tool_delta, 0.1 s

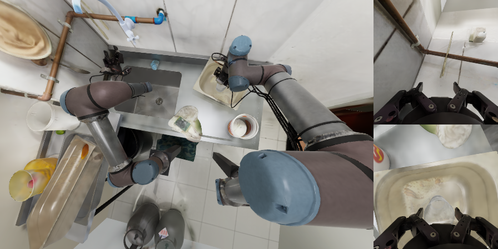R 192 688 355, 4 100 4, -78 1 63, 88. L -544 585 568, -13 -29 95, 96 -28 5, 88. Camera 773, -7 99 11, 100 7 0

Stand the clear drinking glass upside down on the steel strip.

R500499514500500500500 L500500500500500500500
